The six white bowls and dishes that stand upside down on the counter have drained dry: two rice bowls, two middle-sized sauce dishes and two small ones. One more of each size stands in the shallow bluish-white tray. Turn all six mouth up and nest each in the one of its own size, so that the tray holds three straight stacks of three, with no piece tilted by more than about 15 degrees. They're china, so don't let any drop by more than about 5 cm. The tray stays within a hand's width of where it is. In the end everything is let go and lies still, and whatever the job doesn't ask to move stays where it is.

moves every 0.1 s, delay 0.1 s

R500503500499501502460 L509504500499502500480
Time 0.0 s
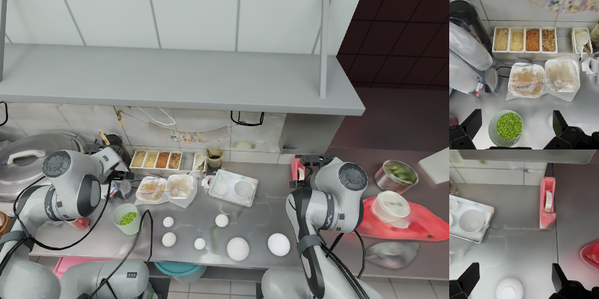C550 R582694366505588547600497496088e557648218 L399694375501588548600500496089e412648224

R501505499497502504460 L517509501497503500480
R501509499496504506460 L531515501495506499482
R501512499494506509460 L541519502494507499493
R501513498493506510469 L545519502493507498500
R501513498492506511480 L547520502493507498500
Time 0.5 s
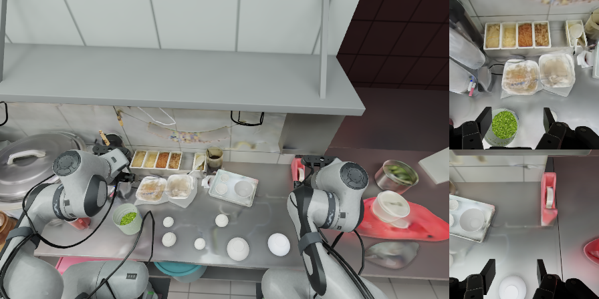C550 R582697366502590544600501494050e557646219 L406698375503589545600501491068e410646226

R502512498492507511490 L548520502493507498500
R502510498492507511500 L549521502492507498500
R502505499493506509500 L539516502494505498500
R502505499493506509500 L540516502494505498500
R503505499493507510500 L542515503494505498500
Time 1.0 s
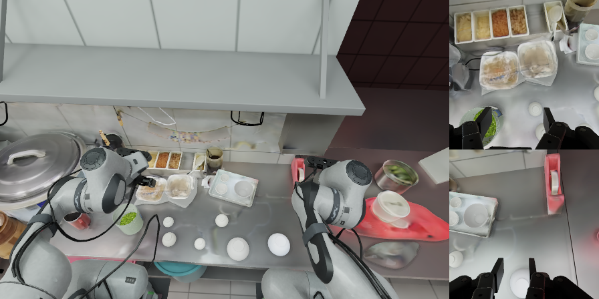C550 R582703365495592538599511487035e559642223 L421706374507593536598500480068e405641231

R503507498492507511500 L547516504494506498500
R503505498493506509500 L540512505495504498500
R503506499493506509500 L541513505494504498500
R503506499493507510500 L543513505494504498500
R503508498492507511500 L549515504493505498500
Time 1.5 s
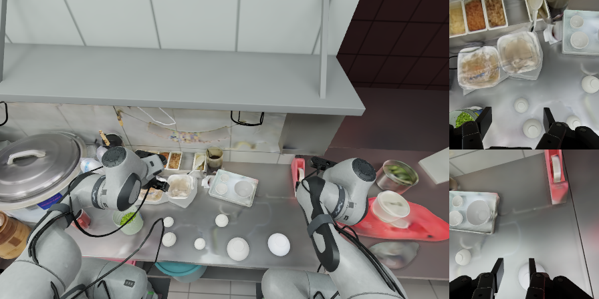C550 R582707365488594532596519480035e560639227 L434712374510595529596498473068e403636238

R503505498493506509500 L541511504494504498500
R503505499493506510500 L543512503494504498500
R502505499493507510500 L544513503494505499500
R502507498493507511500 L549515502494505499500
R502505499494506509500 L542512503495504499500
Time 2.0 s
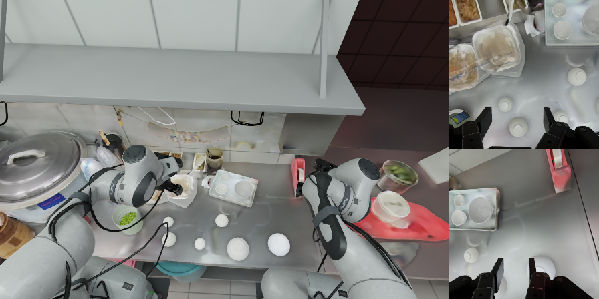C550 R583712364480594527592528472035e562635231 L447718373512597521594496465068e403630247

R503505499494506510500 L544513502494504499500
R502506499493507511500 L545513501494504499500
R502507499493508512500 L550515500494505499500
R502504499494506509500 L543512501495504499500
R502505500494506509500 L544513500495504499500
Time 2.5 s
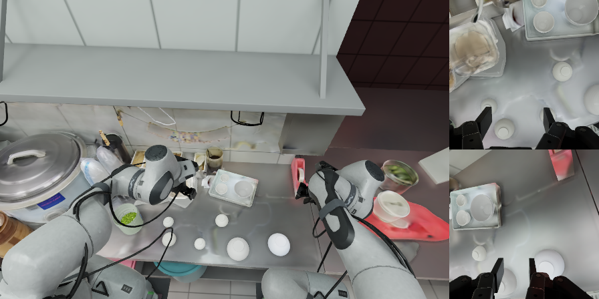C550 R583716364471593524586536464035e563632236 L461724371512598513591494458068e405625258

R502505500494506510500 L546513499494504499500
R501506500493507512500 L551514498494504499500
R502504500494506510500 L543511499495503499500
R501504501494506510500 L545513498495503499500
R501504502494506510500 L546514497495503499500
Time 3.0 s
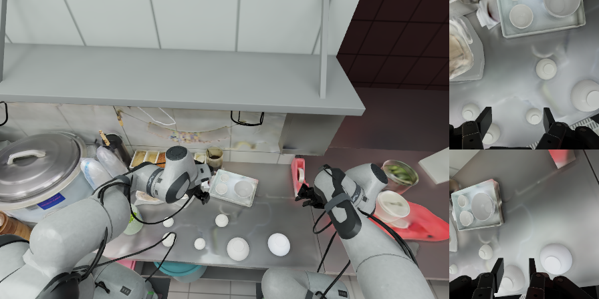C550 R583721363464591521579542456035e565630240 L474730369512599506588493452068e409622269

R500505502493507511500 L551515495495504500500
R500502503494505510500 L544512496496503500500
R500502504494505510500 L545513496496503500500
R499502505494506510500 L546514496496503500500
R499504506494506511500 L550515495496503500500
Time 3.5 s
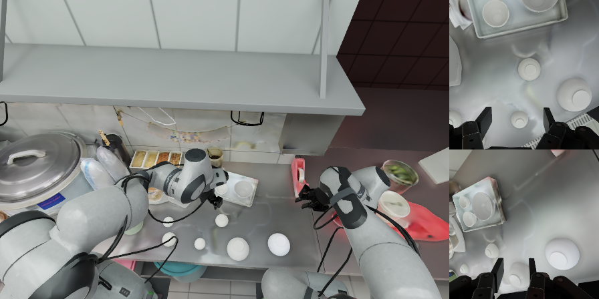C550 R584724363456588519572547449035e567627246 L488736366510599501585491447068e415620279

R499502505495505510500 L542512496496502500500
R499502506495505510500 L543513496497502501500
R498502507495505510500 L544514496497503501500
R498502508495505511500 L548516495498504502500
R498500508496504509500 L540513497499503501500
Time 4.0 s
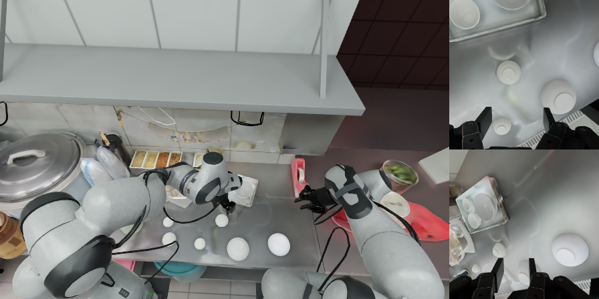C550 R583728364449584519563551442035e569625252 L502741362510599495582489444068e421621290

R499500509496504510500 L541514496499503501500
R499500510496504510500 L542515496499503502500
R499501511495505511500 L546516494499503502500
R500500510496504509500 L541513496
R500500512496503509500 L543515495500502501500
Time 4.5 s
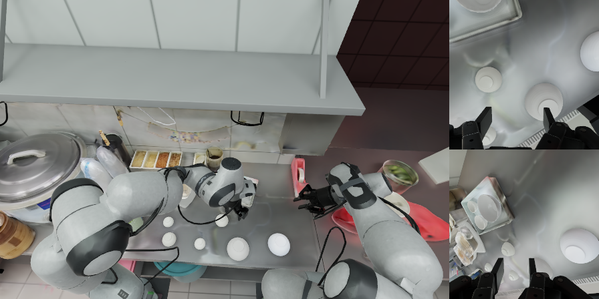C550 R583730366442579519553555435035e572623258 L515747358507599493579490440068e428623299

R499499513497503509500 L543516495500502501500
R499499515497504510500 L547517493501503502500
R500499513497503508500 L540514494
R500499514497503508500 L542515494501502501500
R500498516497503509500 L544516493501502501500
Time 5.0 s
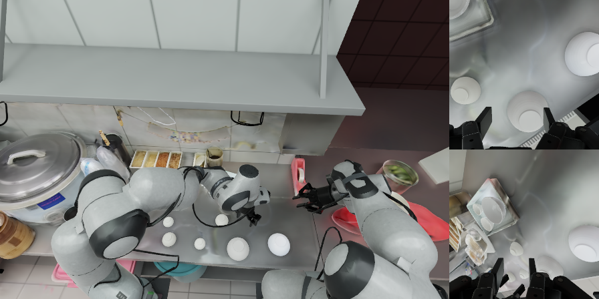C550 R583732369436575519545556430035e574622266 L528753354505600492576491436068e435627308

R499497518497503510500 L548517493501502501500
R500497515498502508500 L541514494
R501498517498502508500 L542516493502502501500
R500497518498503508500 L542517494502502501500
R500497521497504509500 L546518492503502501500
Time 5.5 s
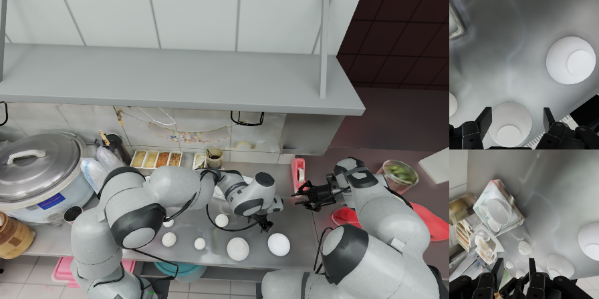C550 R582733373431570520536557427035e575621274 L541758350503600492574492433068e444633315

R500497518498503507500 L539515495
R500497519498502508500 L540516495503501501500
R500496520498502508500 L541517496503501502500
R500495522498503508500 L543518495504502502500
R501496520498502507500 L537516496504501502500
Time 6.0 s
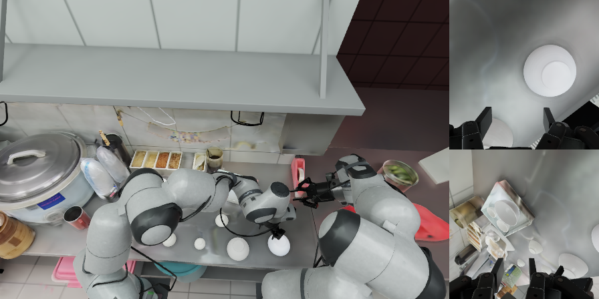C550 R581733379427564522528558423035e575621282 L554765345503600494571494430068e453640319

R501496519498502506500 L533515497503501502500
R501495517498502506500 L529512499503500503500
R501495516499502506500 L525510501503500503500
R500494514499502505500 L523508502504500502500
R500495512499501505500 L520506502504500502500
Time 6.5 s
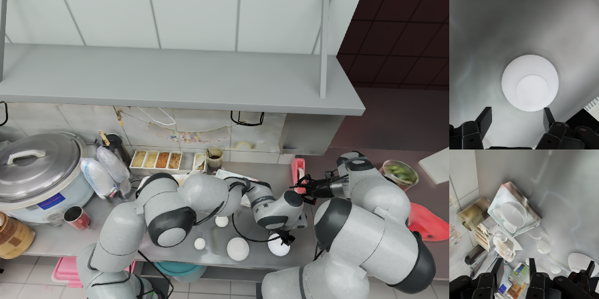C550 R581733384424561523522557421035e575622289 L565770341502600496570496428068e461647320

R500494511499501504500 L516505502503500502500
R500494510499501504500 L514504503503500502500
R501494510499501504500 L512503503503499502500
R501494510499501504500 L512503503503499502500
R501494510499501503500 L511503503503499502500
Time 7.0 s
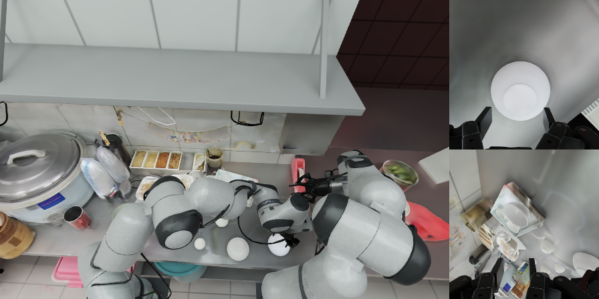C550 R581733386423559523519557420035e575622292 L569773340501600497569497427068e465651320

R501494509499501503500 L510501503503499502500
R500494507 L507500504503499501500
R500493506 L505499505503499501500
R500493505 L503498505503499501500
R500493505 L502498506503499501500
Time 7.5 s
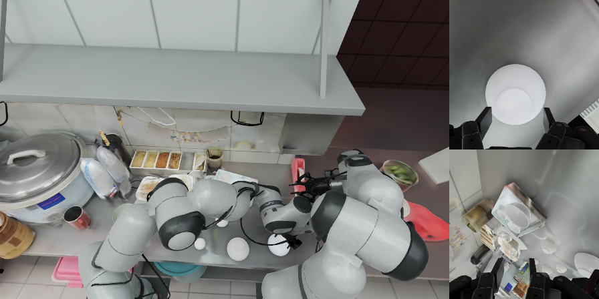C550 R581733387422558524519557420035e575622294 L572774339501600498569497427068e467653320

R500494505 L502498505503499501500
R500497503 L502498504
R500499502 L502499502
hold
hold
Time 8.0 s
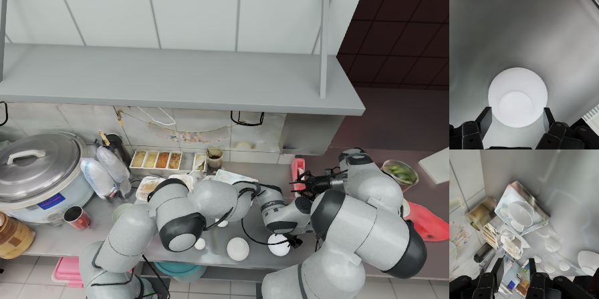C550 R581732388421557524517557420035e576623295 L572773340501600500569500428068e467653319

hold
hold
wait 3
L497507500
L495515501
L495518501
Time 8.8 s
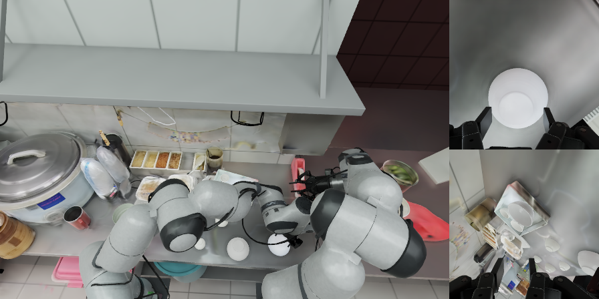C550 R581732388421557524517557420035e575623295 L572774341500600500569500428068e468654319

L496519501
L499515500
L501510499
L502505499
L502502499
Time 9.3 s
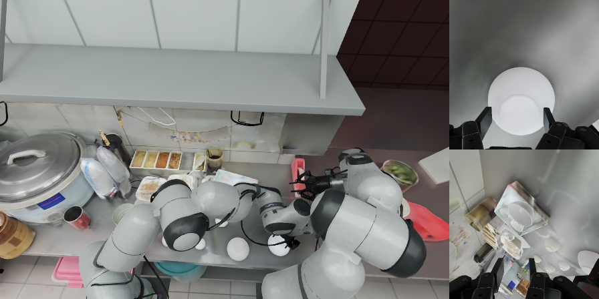C550 R581732388421557524517557420035e575623295 L571779341498600500569501428068e469656320

L502500500
L502500500
hold
hold
L499501499500500499460
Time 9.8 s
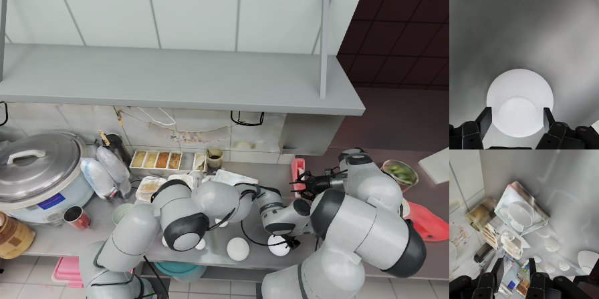C550 R581732388421557524517557420035e575623295 L571779341500600500569500428068e469656320

L498501499500500500460
L498500499500500500460
L497501499500500501460
L495501498499500501460
L495501498499500501460
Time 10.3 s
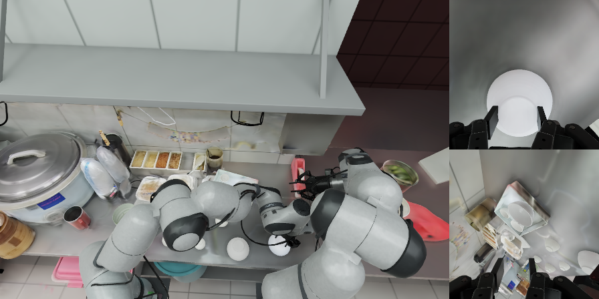C550 R581732388421557524517557420035e575623295 L572778341501600500569500428053e469655320

L495501498499500501460
L495501498
L495501498
L495501498
L495501498
L495496498
L496491498
L496479498
L497466499
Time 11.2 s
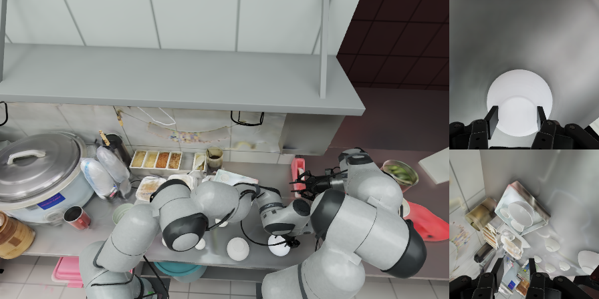C550 R581732388421557524517557420035e575623295 L572778341501600501569500428052e468655320

L498467499
L499472498499500500460
L499482496498500500462
L499490494497500500470
L500500500500500500476
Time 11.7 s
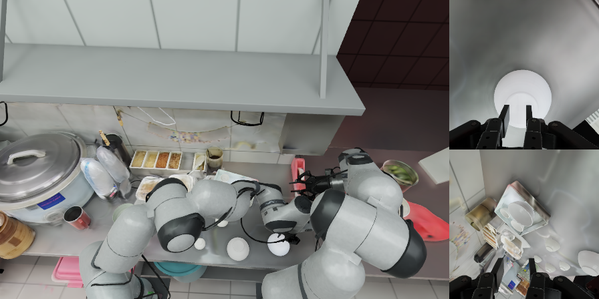C550 R581732388421557524517557420035e575623295 L571771342500600503569501428019e466652318

L500500500500500500486
hold
L502498501
L503497502
L503497502
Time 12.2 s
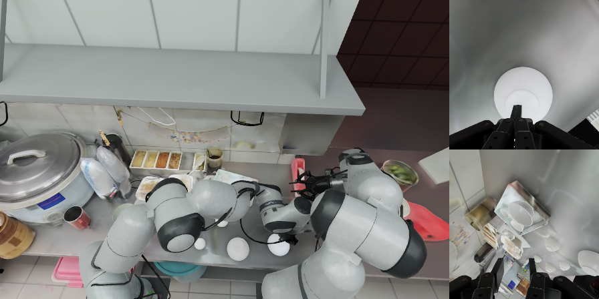C550 R581732388421557524517557420035e576623295 L570772342500600502569502428000e466651318

L503497502
L503497502
L503497502
L503498502
L503499502
L502500501
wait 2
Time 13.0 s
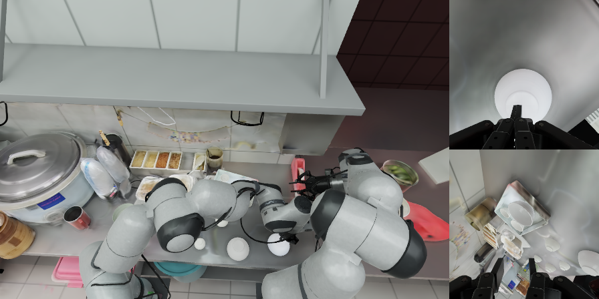C550 R581732388421557524517557420035e576623295 L571771342500600502569502428000e466651318

hold
L501501500500500500540
L501501500500500500540
L501501500500500500540
L501501500500500500540
L501501500500500500540
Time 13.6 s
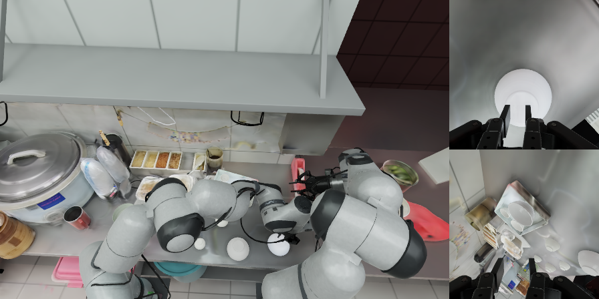C550 R581732388421557524517557420035e576623295 L571771342500600502569501428027e466651318

L501501500500500500536
L501501500500500500526
L501501500500500500517
L501501500500500500507
hold
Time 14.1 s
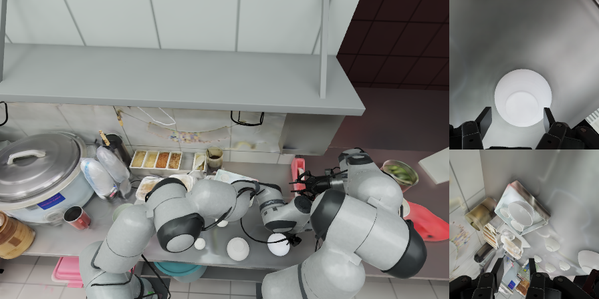C550 R581732388421557524517557420035e576623295 L571771342500600503569501428068e466651318

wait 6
L500506498
L499511497498500500500
L500515496
L500515496
L501511497
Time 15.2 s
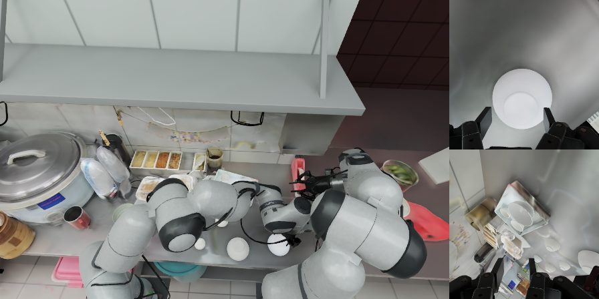C550 R581732388421557524517557420035e576623295 L571774342500600502569501428068e467653319

L501509499498500500500
L501507500
L501508500
L500507500
L500506500
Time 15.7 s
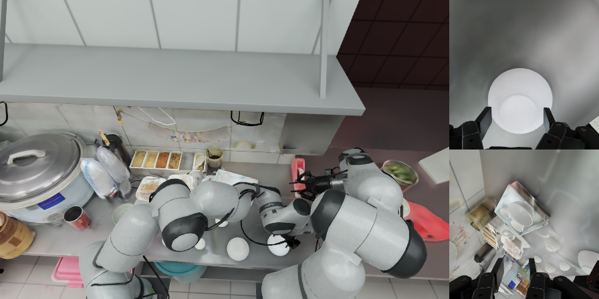C550 R581732388421557524517557420035e576623295 L571778341500600500569500428068e468655320

L501505500
L501503501
L501502501
hold
hold
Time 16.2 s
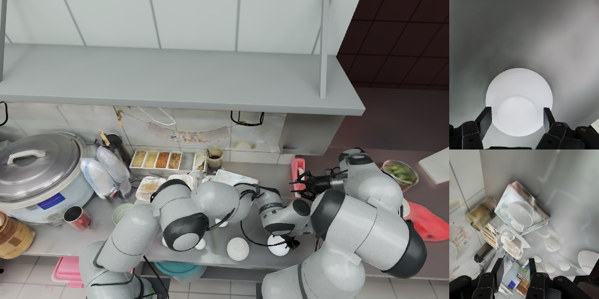C550 R581732388421557524517557420035e576623295 L571779341500600500569500428068e469655320

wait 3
L499500501500500500460
L499500501500500500460
L499500500500500500460
L498499499500501500460
L497501498500501501460
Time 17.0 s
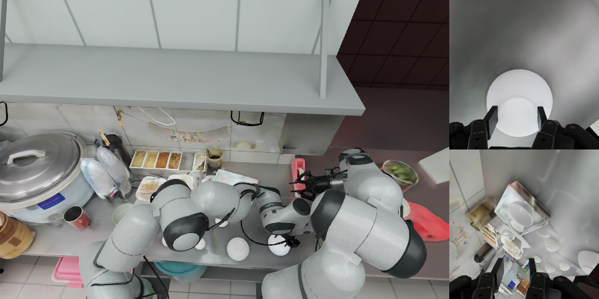C550 R581732388421557524517557420035e575623295 L572779342501600500570500428053e469655320

L497501498500501501460
L497502498500501501460
L497501498
L497501498
L497501498
L497501498
L497502498
L497502498
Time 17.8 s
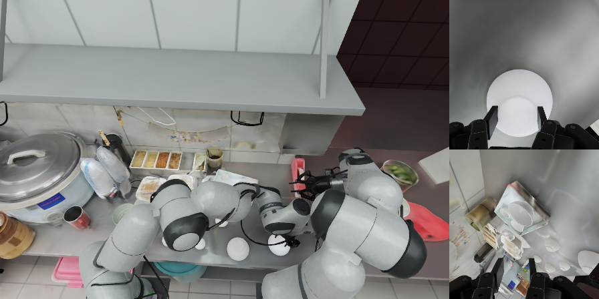C550 R581732388421557524517557420035e575623295 L572779342501600500569500428053e468655320

L497502499
L497502499
L497501499
L497501499
L497502499
L497502499
L496500498
L496499498
L496497498
L496494498
L496489498
L496484498
L496475499
L496467499
L497469499499499500460
L497475498499499500460
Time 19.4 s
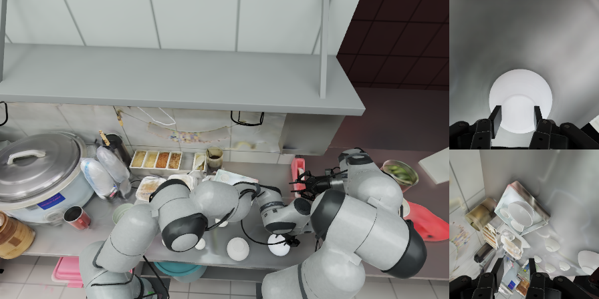C550 R581732388421557524517557420035e576623295 L571775342500600501568501427041e468654320

L497483496498499500464
L500500500500500500472
L500500500500500500479
L500500500500500500489
L501498501
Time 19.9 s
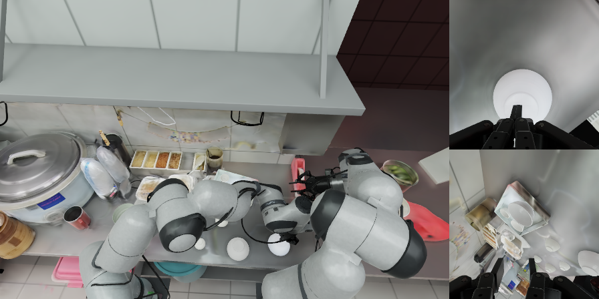C550 R581732388421557524517557420035e576623295 L571773342500600502568502427000e467653319

L501497502
L501496502
L501496502
L501496502
L501496502
L501496502
L501496502500485499540
L501496502500472499540
L501497500500453499540
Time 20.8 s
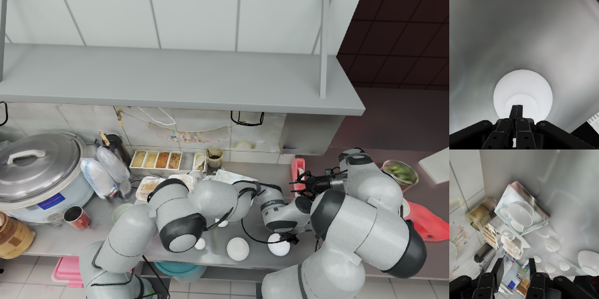C550 R581732388421557524517557420035e576623295 L571773343500600502572502431008e467653318

L502498497500440498540
L502498495500432498540
L502498495500428497536
L502497496500434497526
L501498497500440498517
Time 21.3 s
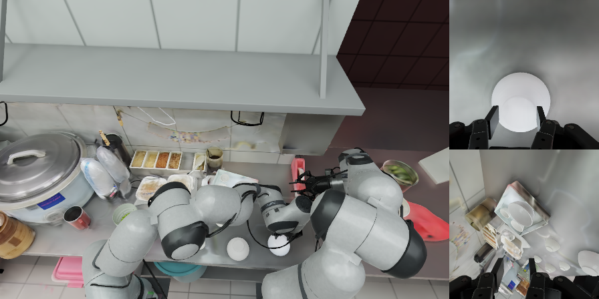C550 R581732388421557524517557420035e576623295 L572773343499600503600501496056e469652314

L500503496499455498507
L500507495498468498500
L500510494497478498500
L499512494497483498500
L500515495498488499500
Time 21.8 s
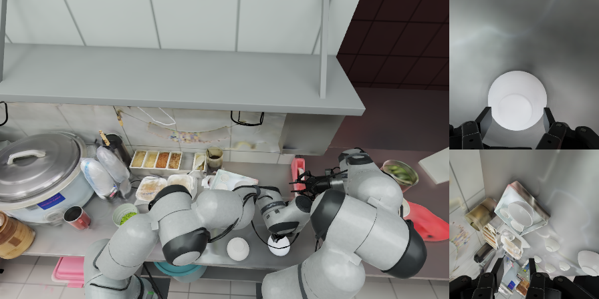C550 R581732388421557524517557420035e576623295 L572773343499600502591500542068e470652311

L500516495498491499500
L501515495499493499500
L502513495499495499500
L502511496499496499500
L501509496499496499500
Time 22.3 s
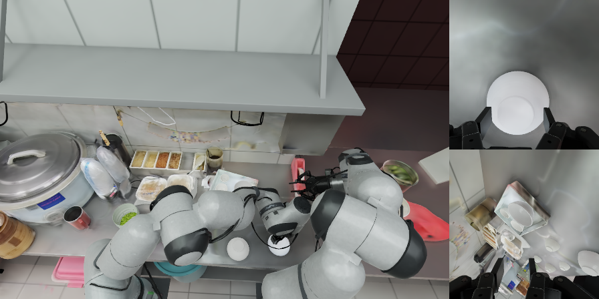C550 R581732388421557524517557420035e576623295 L571776343499600502588500547068e471653312

L501507496499496499500
L501506496499496499500
L501506496499497499500
L501506496499497499500
L501506496499497499500
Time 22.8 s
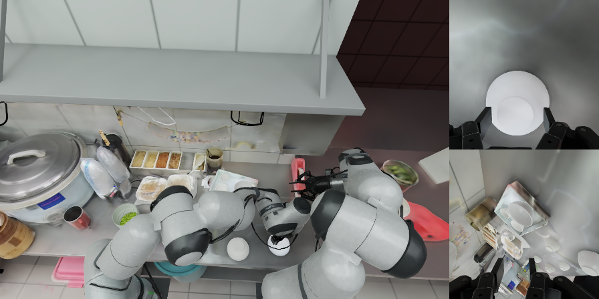C550 R581732388421557524517557420035e576623295 L572777343500600501588500548068e471653312

L501504498
L500502499
L500500500500500500460
L500499500500500500460
L500499500500500500460
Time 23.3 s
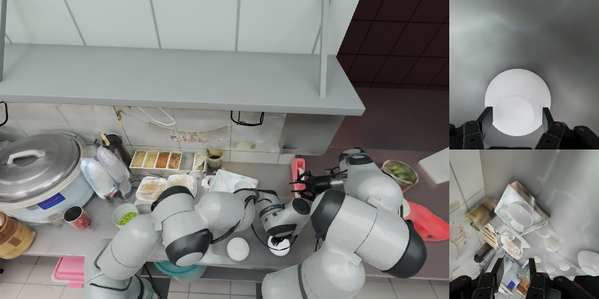C550 R581732388421557524517557420035e576623295 L572778342500600501586499550060e472654312

L500499500500500500460
L500499500500500500460
L500499500500500500460
L500499500500500500460
hold
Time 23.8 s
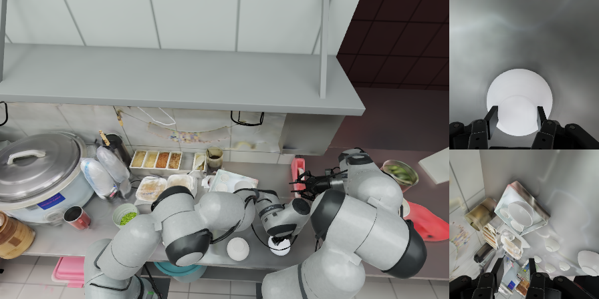C550 R581732388421557524517557420035e576623295 L572778342500600501586499550053e472654311

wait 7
L500497500
L500496500
L500495500
L500493500
L500491500
L499489500
L498487499500501501460
L497486499499501501460
L500500500500500500467
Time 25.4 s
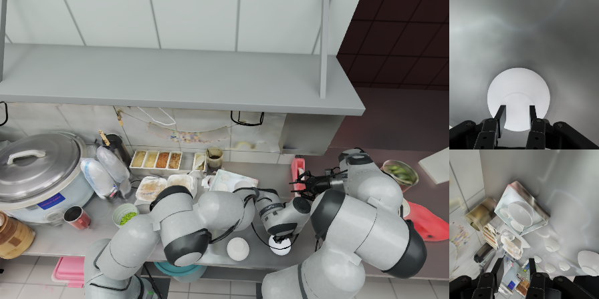C550 R581732388421557524517557420035e576623295 L573775342502600501586498551030e471653311

L500500500500500500474
L499503500500500500482
L499503500500500500493
L499503500
L499503500
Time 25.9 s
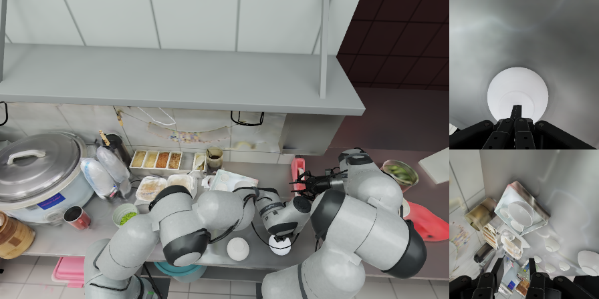C550 R581732388421557524517557420035e576623295 L573774342502600501586497551000e471652311

L499503500
L499502500
L500502500
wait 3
L500501500500514500540
L500501500501528501540
